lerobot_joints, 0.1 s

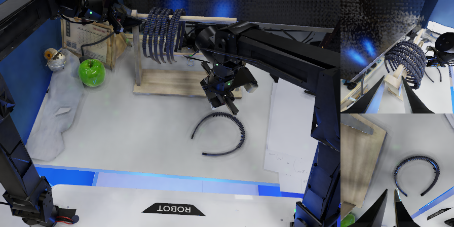R joints 34 108 86 -61 0 96, 314 -93 68, 4 5 -100, -89 -46 -6, 14. L joints -7 104 92 -33 45 30, 460 125 223, 38 -77 -50, -86 -50 12, 33. Camera -114 -7 704, 52 4 -85, 6 -100 -1
{"right_j1.pos": 34.3, "right_j2.pos": 108.2, "right_j3.pos": 85.5, "right_j4.pos": -61.3, "right_j5.pos": -0.2, "right_j6.pos": 95.6, "right_grip.pos": 16, "left_j1.pos": -7.2, "left_j2.pos": 104.3, "left_j3.pos": 92.2, "left_j4.pos": -32.8, "left_j5.pos": 45.4, "left_j6.pos": 30.3, "left_grip.pos": 38}

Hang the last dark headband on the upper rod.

{"right_j1.pos": 34.1, "right_j2.pos": 110.3, "right_j3.pos": 88.0, "right_j4.pos": -65.1, "right_j5.pos": 1.1, "right_j6.pos": 98.5, "right_grip.pos": 16, "left_j1.pos": -7.2, "left_j2.pos": 104.3, "left_j3.pos": 92.2, "left_j4.pos": -32.8, "left_j5.pos": 45.4, "left_j6.pos": 30.3, "left_grip.pos": 28}
